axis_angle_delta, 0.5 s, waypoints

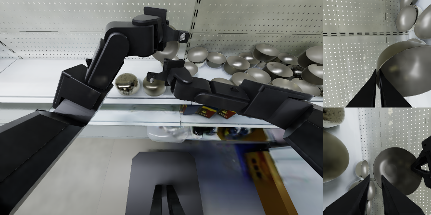R 587 3 162, 94 31 -14, 18 -8 98, 26. L 645 13 271, 92 -35 -18, -17 6 -98, 6. Base. Camera 217 24 428, 49 0 -87, 0 -100 0

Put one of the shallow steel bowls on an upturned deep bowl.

right position: 0.6 -4.9 -1.2; rotation: -0.09 0.93 0.36 3.8; gripper: 2.8
left position: -1.3 5.8 0.0; rotation: -0.21 -0.91 0.37 6.6; gripper: 0.0
base: 0.0 0.0 -0.1
